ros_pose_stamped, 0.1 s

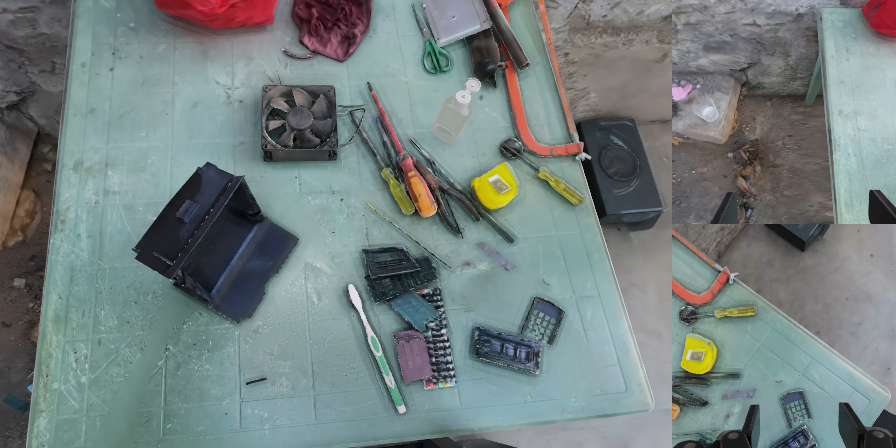R 316 -402 289, 15 -17 -97, -80 -60 -2, 57. L 371 476 421, 48 -2 -88, -1 -100 2, 87. Camera 218 -12 692, 33 -9 -94, -11 -99 5
right_pose: {position: {x: 0.3157, y: -0.4023, z: 0.2887}, orientation: {x: 0.889, y: -0.444, z: 0.106, w: 0.042}}
right_gripper: {position: 0.0571}
left_pose: {position: {x: 0.3715, y: 0.4765, z: 0.4209}, orientation: {x: 0.969, y: -0.005, z: 0.246, w: 0.009}}
left_gripper: {position: 0.0870}

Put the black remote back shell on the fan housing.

right_pose: {position: {x: 0.2727, y: -0.3433, z: 0.1955}, orientation: {x: 0.753, y: -0.655, z: 0.046, w: 0.031}}
right_gripper: {position: 0.0576}
